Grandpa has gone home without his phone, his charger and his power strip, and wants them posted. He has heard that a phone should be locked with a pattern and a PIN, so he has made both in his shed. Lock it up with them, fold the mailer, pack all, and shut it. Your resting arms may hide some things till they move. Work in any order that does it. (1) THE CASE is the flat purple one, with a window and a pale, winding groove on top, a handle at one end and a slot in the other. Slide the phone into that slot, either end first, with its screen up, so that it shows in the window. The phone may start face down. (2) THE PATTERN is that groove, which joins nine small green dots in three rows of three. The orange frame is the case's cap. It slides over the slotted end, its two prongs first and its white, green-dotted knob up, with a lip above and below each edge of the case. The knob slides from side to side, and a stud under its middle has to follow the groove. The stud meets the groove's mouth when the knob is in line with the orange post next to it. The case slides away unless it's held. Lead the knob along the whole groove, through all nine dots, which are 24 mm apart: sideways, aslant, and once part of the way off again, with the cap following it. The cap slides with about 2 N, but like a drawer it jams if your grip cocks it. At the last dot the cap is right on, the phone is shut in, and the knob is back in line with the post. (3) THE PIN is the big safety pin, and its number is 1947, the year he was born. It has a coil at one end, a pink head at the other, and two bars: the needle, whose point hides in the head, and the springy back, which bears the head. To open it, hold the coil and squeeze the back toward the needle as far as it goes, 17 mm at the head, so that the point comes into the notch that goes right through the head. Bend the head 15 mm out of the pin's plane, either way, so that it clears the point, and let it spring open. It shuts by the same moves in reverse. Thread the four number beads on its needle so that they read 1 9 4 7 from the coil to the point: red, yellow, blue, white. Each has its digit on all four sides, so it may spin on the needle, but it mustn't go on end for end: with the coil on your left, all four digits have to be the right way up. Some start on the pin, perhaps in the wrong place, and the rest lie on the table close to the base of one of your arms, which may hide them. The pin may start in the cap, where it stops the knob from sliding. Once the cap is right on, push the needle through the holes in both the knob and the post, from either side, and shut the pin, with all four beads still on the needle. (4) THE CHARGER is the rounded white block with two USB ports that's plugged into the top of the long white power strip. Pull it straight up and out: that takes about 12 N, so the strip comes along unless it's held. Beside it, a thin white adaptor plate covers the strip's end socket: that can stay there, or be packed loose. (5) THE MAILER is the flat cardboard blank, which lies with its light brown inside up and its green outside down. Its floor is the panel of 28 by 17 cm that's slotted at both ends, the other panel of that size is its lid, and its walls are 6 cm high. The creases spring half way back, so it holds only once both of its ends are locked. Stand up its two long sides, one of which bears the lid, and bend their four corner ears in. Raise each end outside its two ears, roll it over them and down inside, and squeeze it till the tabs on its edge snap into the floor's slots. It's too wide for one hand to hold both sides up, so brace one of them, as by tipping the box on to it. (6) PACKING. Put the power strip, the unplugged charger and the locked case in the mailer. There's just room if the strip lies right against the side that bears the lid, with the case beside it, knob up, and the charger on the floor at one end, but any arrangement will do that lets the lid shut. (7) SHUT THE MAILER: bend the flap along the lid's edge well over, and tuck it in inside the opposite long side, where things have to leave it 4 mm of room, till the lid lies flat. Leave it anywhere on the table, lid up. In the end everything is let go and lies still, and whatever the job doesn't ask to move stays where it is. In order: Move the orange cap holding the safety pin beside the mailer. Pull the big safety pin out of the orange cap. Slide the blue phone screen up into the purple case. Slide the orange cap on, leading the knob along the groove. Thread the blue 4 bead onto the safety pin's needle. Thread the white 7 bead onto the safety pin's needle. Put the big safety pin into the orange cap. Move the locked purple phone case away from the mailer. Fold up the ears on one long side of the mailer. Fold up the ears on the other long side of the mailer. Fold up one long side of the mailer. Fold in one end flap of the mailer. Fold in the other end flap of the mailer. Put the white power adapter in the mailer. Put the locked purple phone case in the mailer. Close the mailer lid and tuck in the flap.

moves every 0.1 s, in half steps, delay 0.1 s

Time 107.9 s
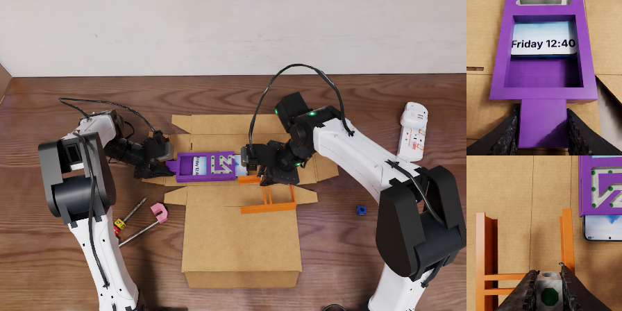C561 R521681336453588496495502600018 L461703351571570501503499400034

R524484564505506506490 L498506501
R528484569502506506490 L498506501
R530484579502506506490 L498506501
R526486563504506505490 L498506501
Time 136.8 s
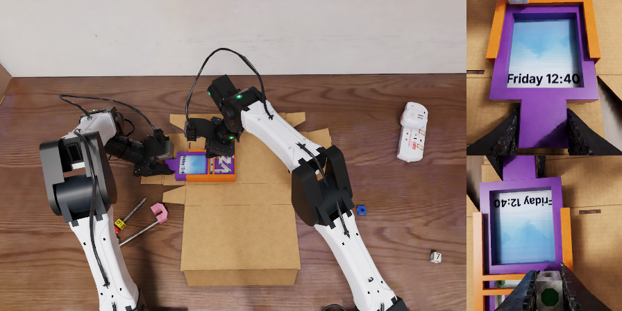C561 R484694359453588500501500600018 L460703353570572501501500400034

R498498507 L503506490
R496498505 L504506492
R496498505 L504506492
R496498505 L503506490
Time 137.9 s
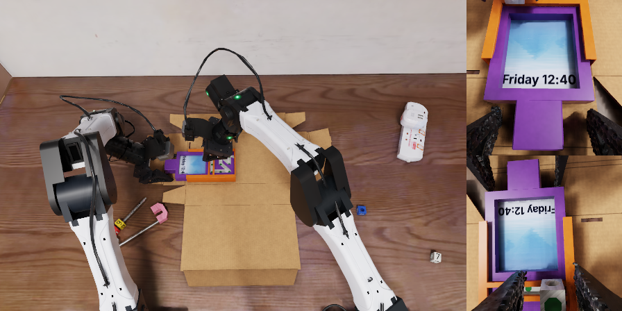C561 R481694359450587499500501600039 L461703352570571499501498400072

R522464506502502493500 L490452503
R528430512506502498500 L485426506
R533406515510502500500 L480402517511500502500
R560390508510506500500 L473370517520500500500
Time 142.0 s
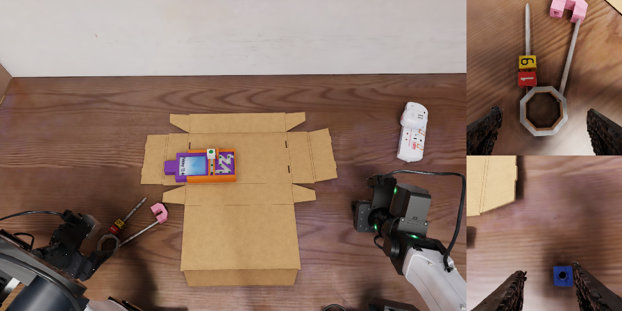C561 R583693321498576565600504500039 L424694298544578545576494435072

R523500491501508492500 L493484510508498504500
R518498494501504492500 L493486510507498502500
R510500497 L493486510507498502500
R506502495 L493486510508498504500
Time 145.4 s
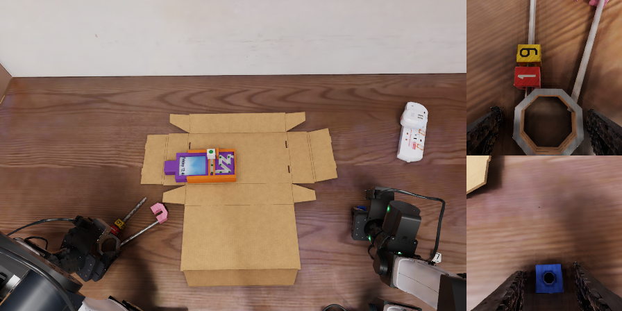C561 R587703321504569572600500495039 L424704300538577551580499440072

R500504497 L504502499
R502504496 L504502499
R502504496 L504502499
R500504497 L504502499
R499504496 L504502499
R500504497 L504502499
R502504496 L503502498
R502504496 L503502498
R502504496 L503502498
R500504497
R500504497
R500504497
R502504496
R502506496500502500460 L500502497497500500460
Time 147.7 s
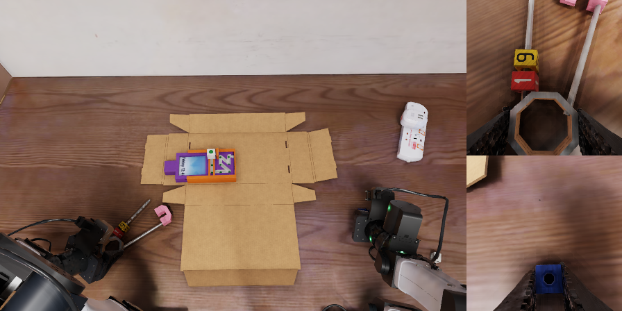C561 R586702318502577564600502495019 L430699298545577546579491439052

R517470513446498497490 L533378548511518515490
R520470517446498494490 L549382553511520512490
R523472521448496496490 L572404559510522507490
R523478518446496494490 L588424562509522506490
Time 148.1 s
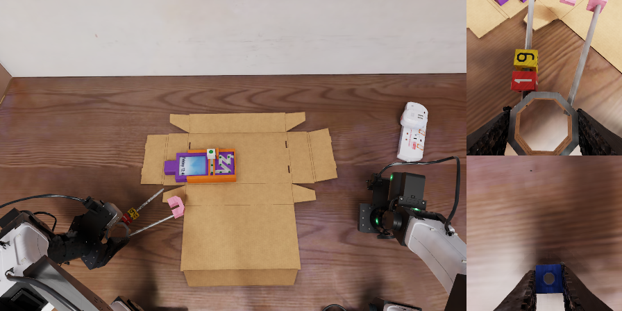C561 R588701315500595530600502492019 L440684304548578541568496427052

R520486517445494496490 L602446565507524502490
R521492515443494497490 L605458567506522501490
R518496514443492497490 L606464571504520499490
R518498514442492498490 L608466570504520499490
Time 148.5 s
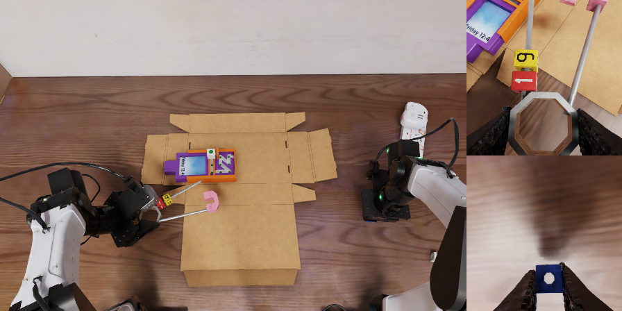C561 R590700314498600492600501491019 L461680312555578530551497414052

R517504513447492499490 L609470572503520498490
R515512514454492499490 L611472570502520499490
R511516512473492497490 L613472574502522499490
R507518512489492498490 L615470577504524499490
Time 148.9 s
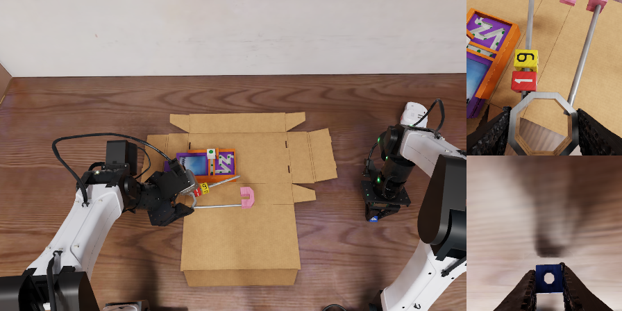C561 R592703314497593463600500492019 L482680320559578518535495406052

R504508509496494498490 L574472560507514500490
R503504510 L532472541509504499490
R503504510 L504470529512496499490
R503504510 L501470529512496499490
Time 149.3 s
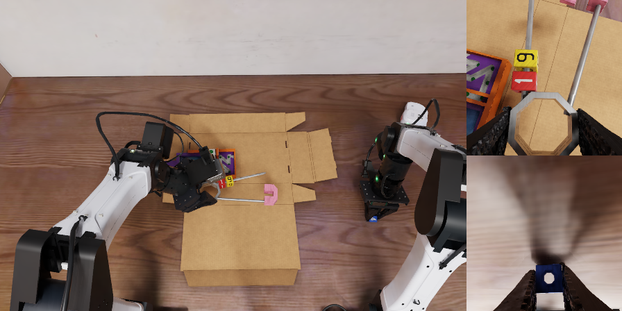C561 R592703314497593462600500493019 L490680324560579512528493404052

R503504510 L501470529513498498490
R504504509 L502468526513500498490
R503504508 L503468525513500498490
R502502506 L502468526513500498490
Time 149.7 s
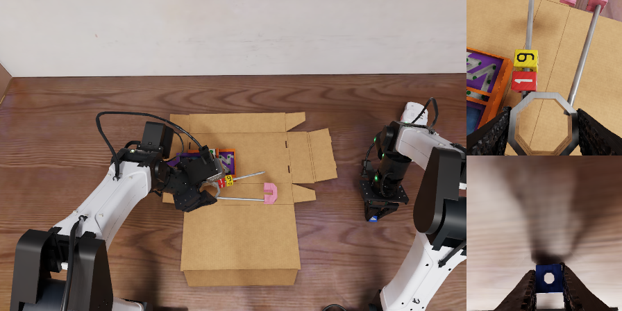C561 R592703314498592461600499493019 L490680324560579513529493405052

R502502506 L503468525513500498490
R502502506 L503468525513500498490
R502502506 L503468525513500498490
R502502506 L503470525513500498490
R502502506 L502470526513500498490
R501502504 L502472523510500497490
R501502504 L503472520510500497490
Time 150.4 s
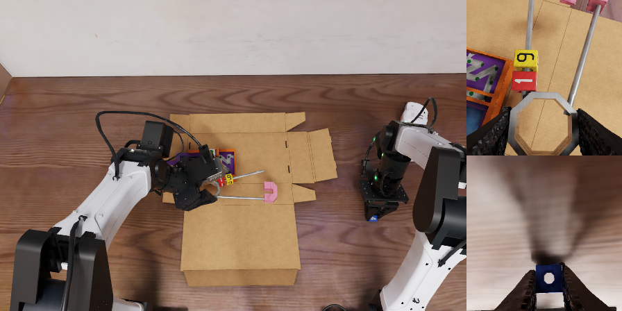C561 R592703315499592461600499494019 L490680325560579513529494405052

R502502503 L503474520510500497490
R502502503 L501476519509500499490
R501502504 L501476519509500499490
R502502503 L501476519509500499490
R502502503 L502476516509500499490
R501502504 L502476516509500499490
R500502503 L501482512506500498490
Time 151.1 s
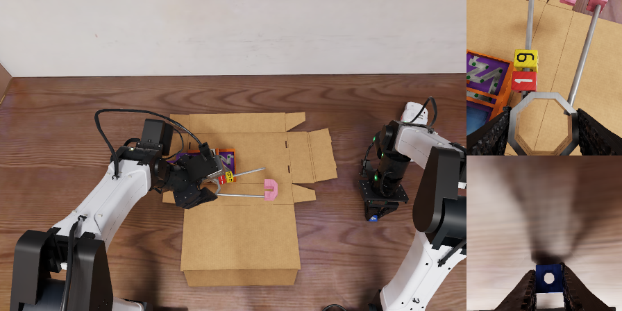C561 R592703315499592461600499495019 L491678326560579515529496404052

R502502503 L501484512506500498490
L501484512506500498490
L501484512506500498490
R500500503503500500521 L501484512506500498490
R501498502503500500521 L501484512506500498490
R501496502524500500517 L500486507
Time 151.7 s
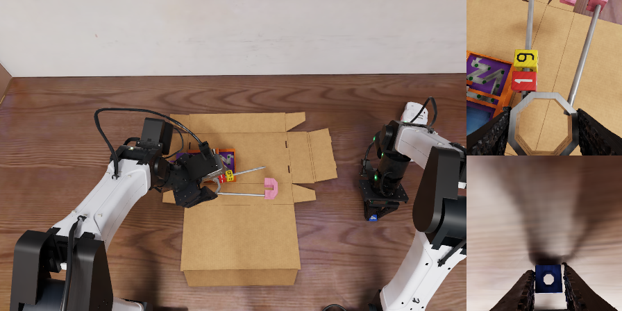C561 R592704316499593462600499495038 L491678327560578515529496404052

R499492498546500499500 L499490506
R497486485559500499500 L500492503
R493484483563500501500 L500492503
R489490471560500504500 L501494502
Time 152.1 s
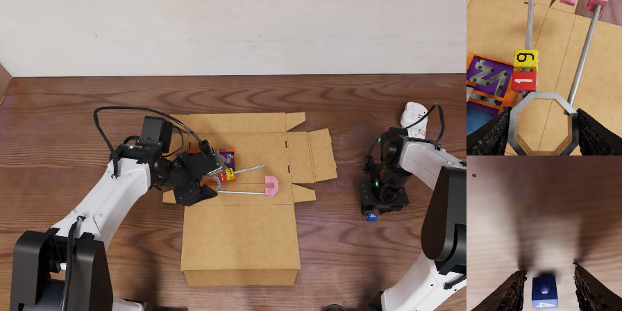C561 R593704319505600495600495496039 L491677327560578516529497404052

R487496472561500505500 L501494502
R487504472560500508500 L501494502
R484508472559498509500 L501494502
R482508471535498511500 L501494502
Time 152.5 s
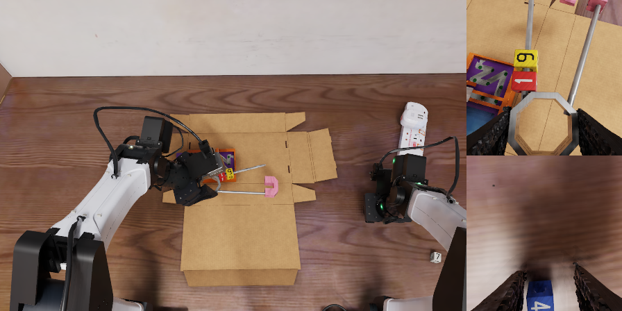C561 R594703320508593536600494494039 L491677327560578516529497404052

R479508471513496511500 L500494503
R483504480503498510500 L500494503
R487504482501498509500 L501494502
R487502482500500507500 L501494502
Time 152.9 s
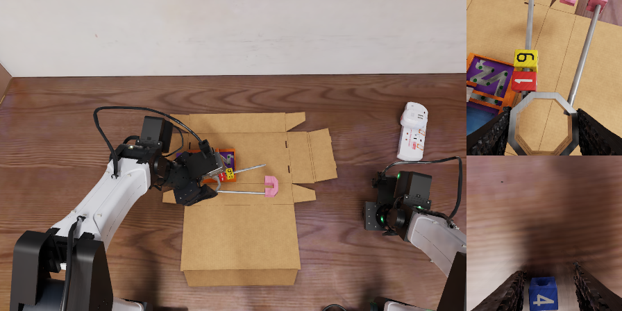C561 R593704318506591541600496495039 L491677327560578516529497404052

R490502483502500506500 L501494502
R490502483502500506500 L500494500
R490502483502500506500 L500494500
R490502483500500507500 L500494500
R490502483500500507500 L501494502
R490502483500500507500 L500494500
R490502483 L501494502
R490502483 L501494502
R492502486 L501494502
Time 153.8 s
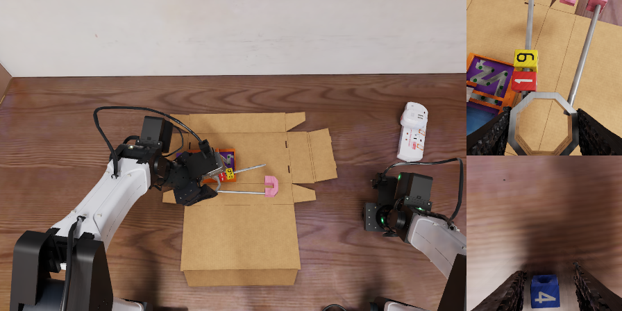C561 R593703318505591541600497495039 L491677327560578516529497404052

R492504486 L500494500
R492504486 L502494499
R492504486 L502496499
R493502488 L502496499
R493502488 L502496499
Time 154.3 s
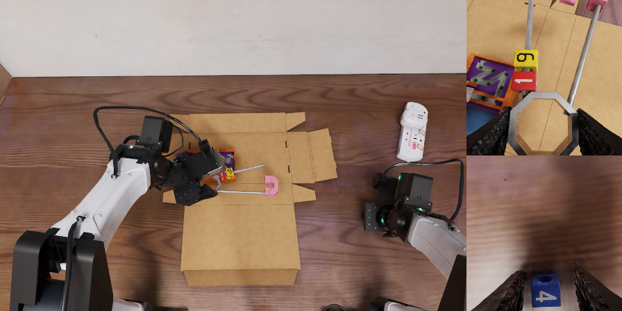C561 R593704318504591541600498495039 L491677327560578516529497404052

R495502489 L502496499
R495502489 L502496499
R496502491 L500496500
R496502491 L500496500
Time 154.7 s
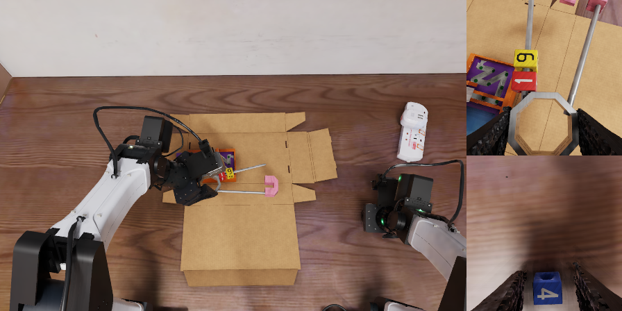C561 R592704317504591541600498495039 L491677327560578516529497404052

R496502491
R496502491
R495502489500506503460
R495504486500510503460
R496504488498510501481
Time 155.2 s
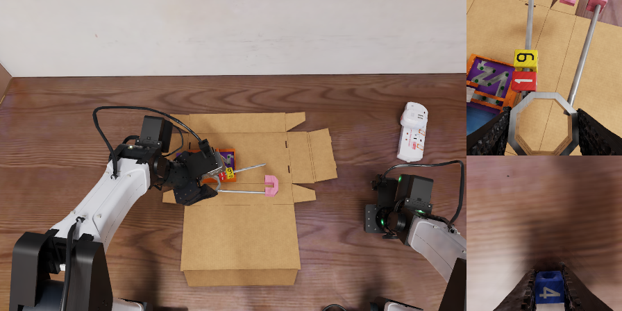C561 R592704317503591542600499494019 L491677327560578517529498404052

R500504490498508501481
R500504493498506501481
R500504493
R499476496
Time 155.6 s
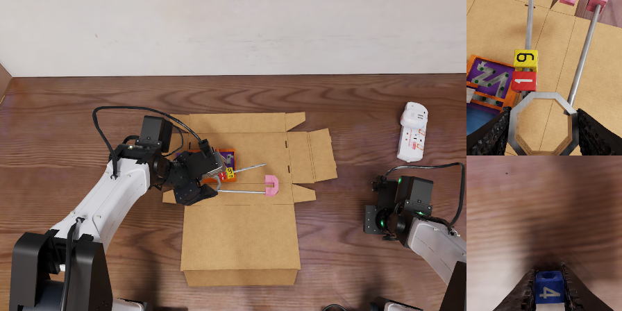C561 R592704316503591542600499493019 L491677327561578516529498404052

R499446498
R485418521502488499490
R476394552509472496490
R445406564508442494490
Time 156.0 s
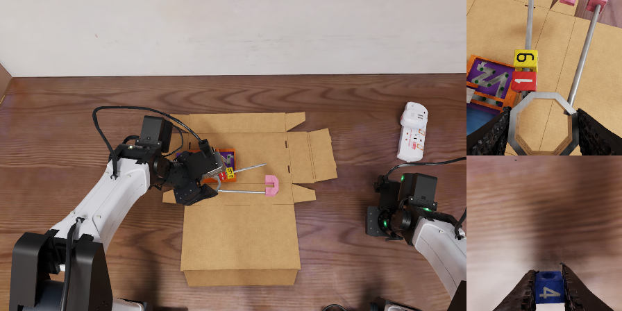C561 R590696315501593536600500497019 L491676327561578516529498404052

R421424565505418494490
R404440565502402496490
R399448561498396497490
R394452562500392500490
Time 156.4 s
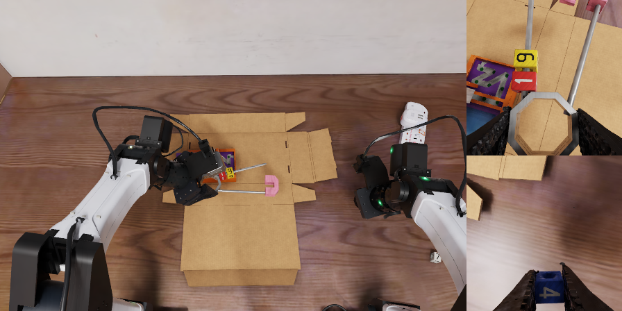C561 R576686323487595530592500540019 L491676327561578516529498404052

R391454564504390502490
R389464561508390507490
R388472560510390510490
R386482558511390515490
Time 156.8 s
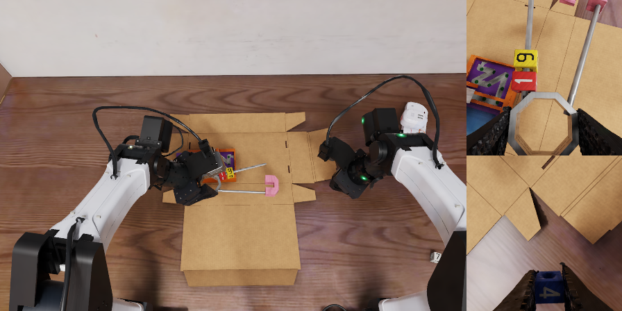C561 R560681332472595516557503582019 L491676327561578516529498404052

R385486556512390516490
R384490555514388519490
R384490555514388522490
R392490542514410519490
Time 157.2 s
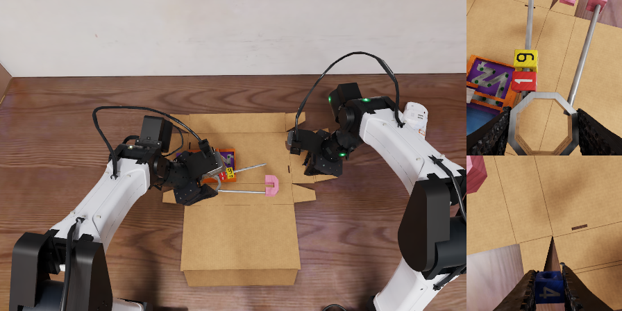C561 R543680341461592497505505600019 L491676327561578516529498404052

R401492527513430518490
R420492506509458513490
R433492499507476510490
R456496497502490506490
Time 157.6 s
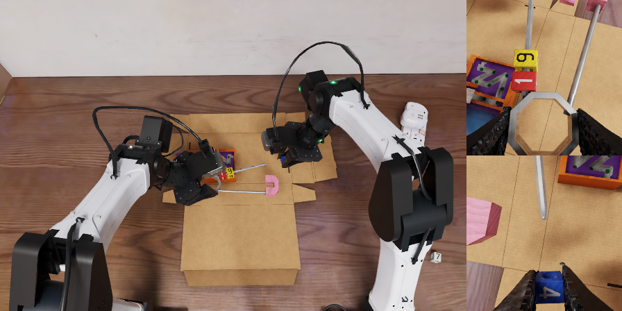C561 R531680343458590490476500597019 L491676327561578516529498404052

R471496501501496504490
R483496507
R484496509
R484496509
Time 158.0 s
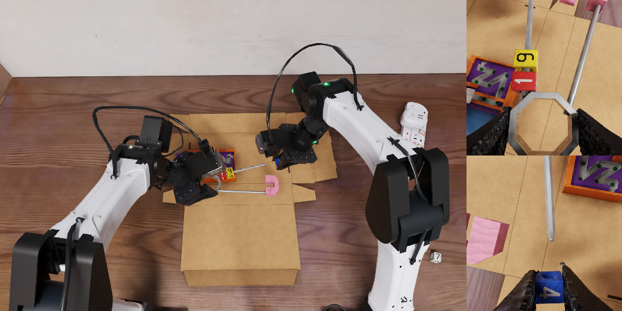C561 R529679342458590490475499597019 L491676327561578516529498404052

R484498509
R485498506
R485498506
R485498506
R485498506
R485498506
R488500507
R491500504
R494500502
R497500502
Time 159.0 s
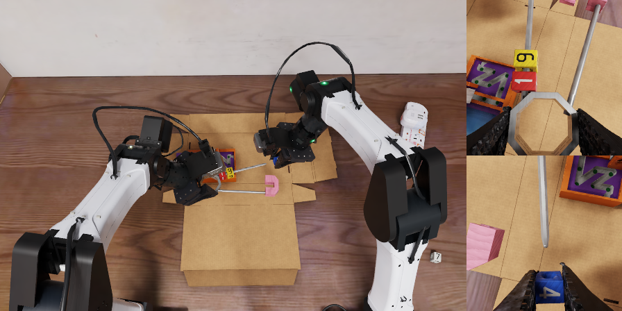C561 R527679343457590490474499597019 L491676327561578516529498404052

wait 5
R493496498
R491492494
R487488492
R487484492
R488484494
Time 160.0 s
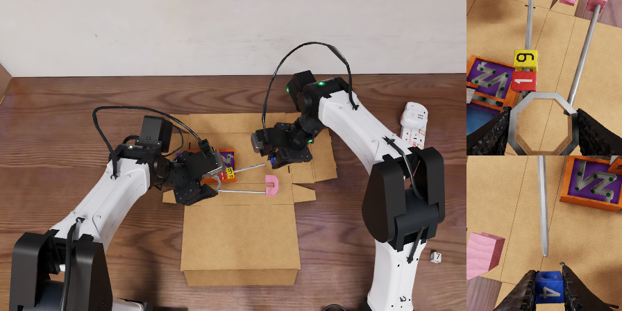C561 R525679342457589489474499596019 L491676327561578516529498404052

R490486493
R490488493
R490488493
R487488492
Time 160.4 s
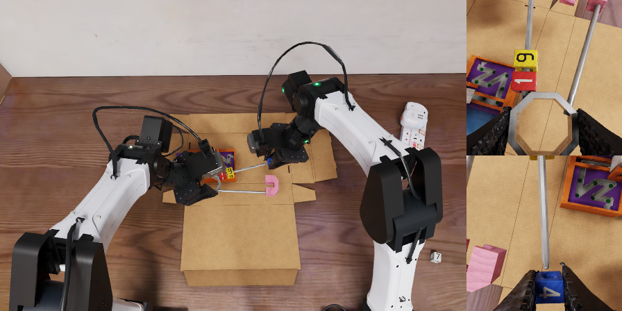C561 R523679341457589489474500596019 L491676327561578516529498404052

R486488495
R486488495
R486488495
R481488494
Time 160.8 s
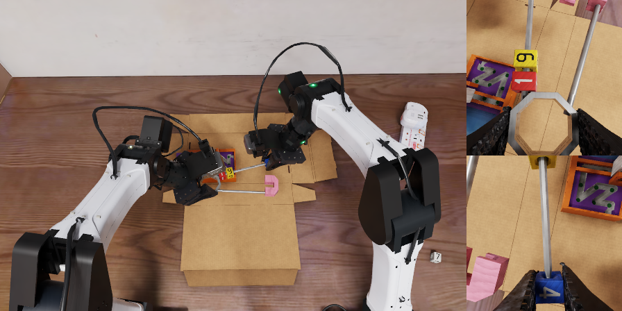C561 R522679341457590489475500597019 L491677327560578517529498404052

R480488493
R477488489 L503498498
R480488490 L503498498
R481490491 L503498498
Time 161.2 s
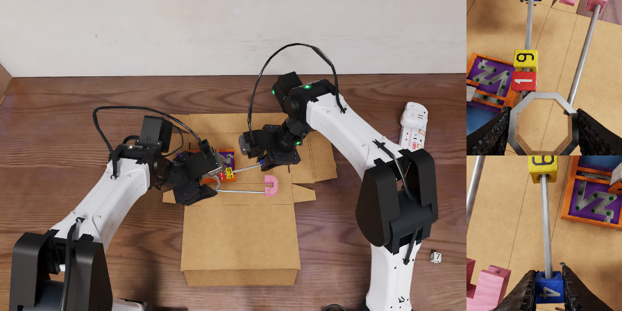C561 R518678340457590489474500597019 L490677327560578517529498404052

R488490494 L503498498
R494490495 L503498498
R499490498 L503498498
R500490497 L503498498
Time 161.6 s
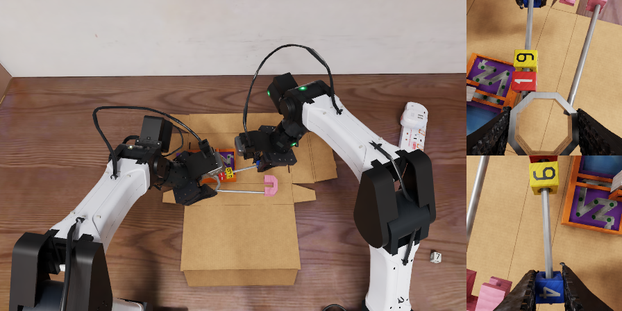C561 R517678340457589489474500597019 L491677327560578517529498404052

R500490497 L503498498
R500490497 L503498498
R500490497
R500490497
R500490497
R500490497
R500492497
R500492497
R500492497
R500492497
R500494497
R500494497
R500494497
R500494497
R500494497
R502494499
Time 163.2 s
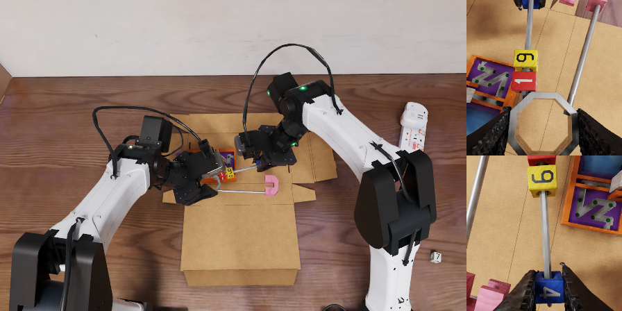C561 R516677340457589489474499597019 L491676327561578517529498404052

R502496499
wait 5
R493500498
R486500495
R484500495 L498504501
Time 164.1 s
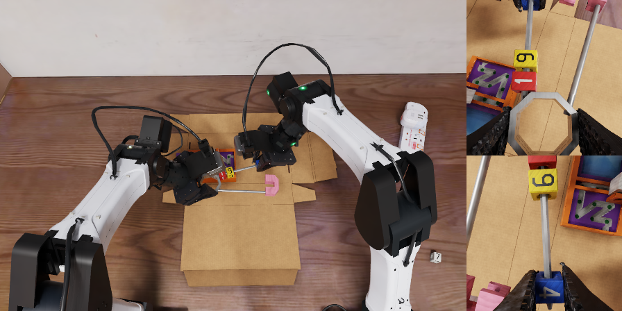C561 R515677339456589489474499597019 L491676327561577517529498404052

R488500497 L498504501
R489502498 L497504502
R489502498 L497504502
R486502498 L497504502
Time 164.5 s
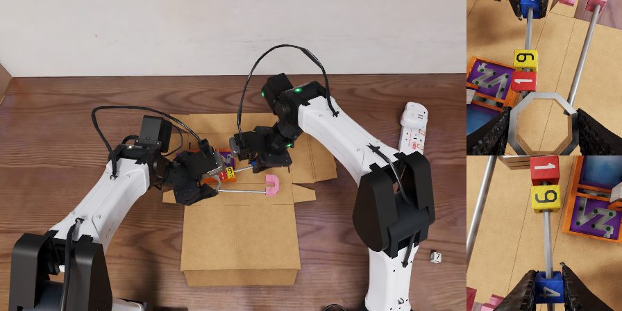C561 R513677338456589489474499597019 L491676327561577517529498404052

R486502498 L498504501
R493502500 L498504501
L497504502
L497504502
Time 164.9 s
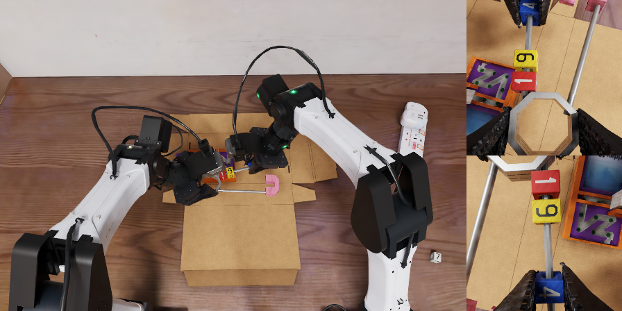C561 R511677338456589489474499597019 L491676327562577516529497404052

L497504502
L497504502
L497504502
L497504502
L497504502
L497504502
L497504502
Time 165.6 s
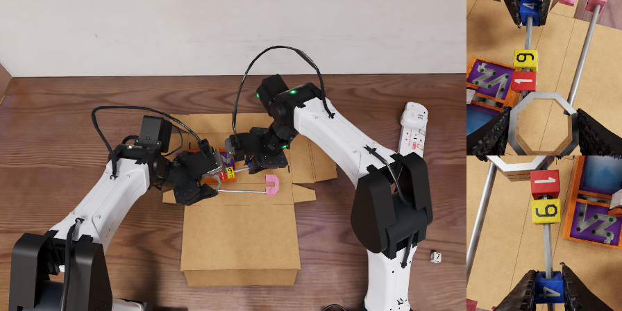C561 R511677338457589490474499597019 L491676327562577517529497404052

L498504501
L498504501
L497504502
L497504502
L498504501
L498504501
L497504502
L497504502
L497504502
L497504502
L498504501
L498504501
L498504501
L497504502
L497504502
R500502500500500500523 L497504502
R500502500500500500523 L498502501
R500502500500500500518 L498502501
L497502502
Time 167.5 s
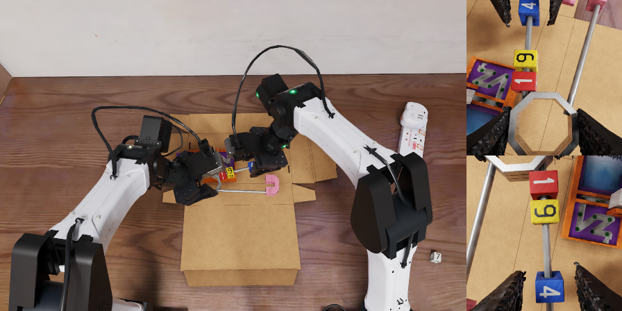C561 R511677338457590490474498597041 L491676327562577517529498404052

L497502502
L498504501
R514484502 L498502501
R526464506 L497502502
R563452508497510500500 L497502502
R594450513496520498500 L498504501
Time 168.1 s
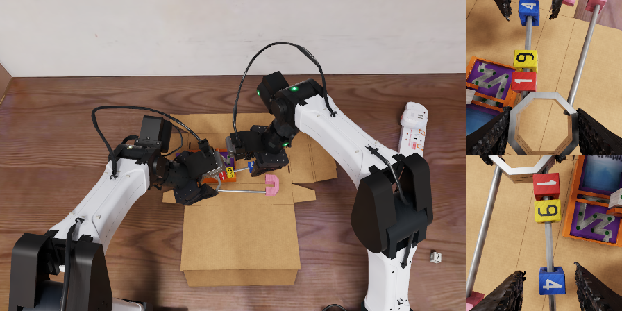C561 R514674338457590489476500597041 L491676327562577517529498404052

R611466493489550495500 L498502501
R605468471487574492500 L497504500
R603478447479594488500 L497504502
R602492440472606486500 L497504502
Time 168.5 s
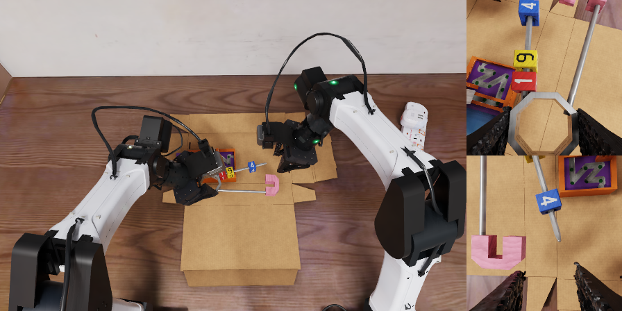C561 R532670337458591496508508599041 L491676327562577517529498404052

R605504441468612484500 L497504500
R611510442465616483500 L498502501
R610510444467616485500 L498502501
R610512444469618485500 L497502502
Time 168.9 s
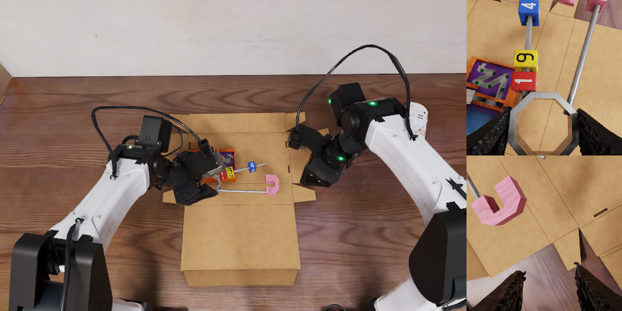C561 R548671328465594503561520577041 L491676327562577517529498404052

R609516443471618487500 L497502502
R608520441472618488500 L498502501
R608524441473618490500 L498504501
R608528441473618490500 L497502500
